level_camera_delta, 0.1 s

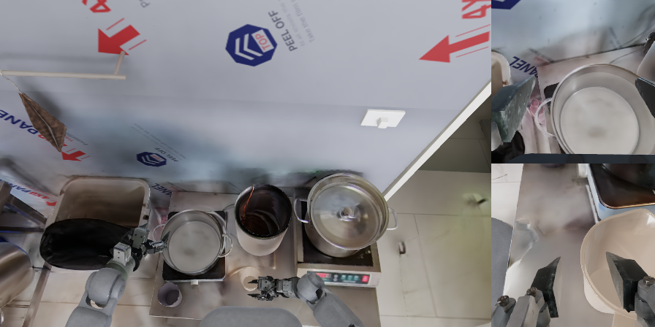R 32 1433 220, -72 69 9, 4 -9 100, 43. L -304 1136 380, 26 58 77, 95 0 -32, 88. Camera 1550, 1 87 50, 100 -1 0

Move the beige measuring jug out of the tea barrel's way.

R497502501500500500457
